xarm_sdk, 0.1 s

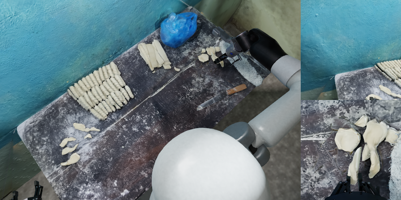R 337 -634 77, 28 -4 -96, -17 -99 0, 15. L 395 432 249, 93 -25 -28, -26 -97 0, 69. Camera 133 59 1021, 27 -24 -93, -66 -75 0
right.set_servo_cartesian([336.8, -633.7, 77.0, -179.8, -16.5, -9.7])
right.set_gripper_position(189)
left.set_servo_cartesian([395.4, 432.1, 248.9, -179.9, -73.7, -15.0])
left.set_gripper_position(850)

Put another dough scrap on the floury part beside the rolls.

right.set_servo_cartesian([346.0, -592.0, 100.5, -180.0, -18.6, -6.8])
right.set_gripper_position(155)
left.set_servo_cartesian([395.5, 431.8, 248.9, -179.8, -73.6, -15.1])
